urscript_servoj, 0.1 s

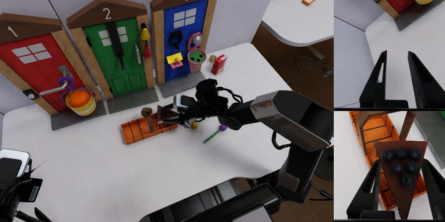R joints 28 115 -48 -37 32 -24, 362 -31 86, 40 80 -44, 92 -38 13, 46. L joints 0 67 -66 29 2 40, 269 340 267, 86 3 -52, -31 -77 -56, 28. Camera 66 70 677, 46 -16 -88, -34 -94 0
servoj([0.4946, 2.0137, -0.8399, -0.6482, 0.5619, -0.4218]) # right
rq_move(130) # right
servoj([0.0035, 1.1610, -1.1436, 0.5138, 0.0274, 0.7066]) # left
rq_move(179) # left

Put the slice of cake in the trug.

servoj([0.5033, 2.0307, -0.8518, -0.6472, 0.5699, -0.4314]) # right
rq_move(253) # right
rq_move(180) # left
